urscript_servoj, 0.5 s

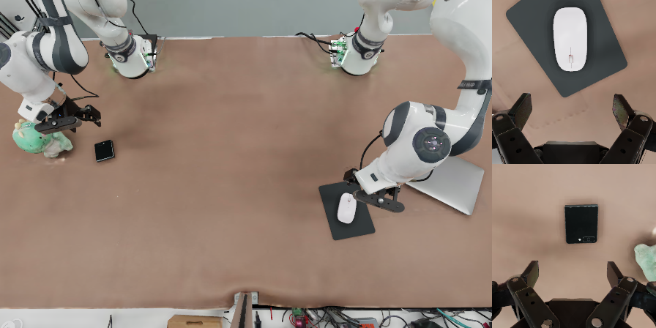R joints -16 -14 9 -155 2 143 -23, 399 -578 151, 0 -2 -100, 28 -96 2, 84. L joints -5 25 -9 -103 8 128 2, 632 397 154, 0 4 -100, -34 -94 -4, 85. Camera 826 27 938, -33 -2 -94, 0 100 -2
servoj([-0.2727, -0.2432, 0.1518, -2.7075, 0.0277, 2.4957, -0.4067]) # right
rq_move(2) # right
servoj([-0.0898, 0.4289, -0.1596, -1.8037, 0.1382, 2.2370, 0.0366]) # left
rq_move(0) # left

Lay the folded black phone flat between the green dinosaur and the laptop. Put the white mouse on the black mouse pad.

servoj([-0.2726, -0.2750, 0.1526, -2.7367, 0.0801, 2.4868, -0.4662]) # right
rq_move(0) # right
servoj([-0.0596, 0.4240, -0.1870, -1.8218, 0.0959, 2.2556, 0.0502]) # left
